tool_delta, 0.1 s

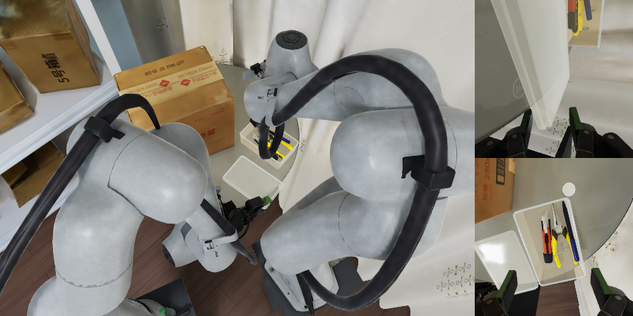R 103 901 580, -4 100 4, 80 1 60, 91. L 85 1042 359, 77 36 53, 30 -93 21, 49. Camera 1055, 0 89 45, 100 0 0

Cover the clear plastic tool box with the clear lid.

R505497468498496486500 L500493504504502500501
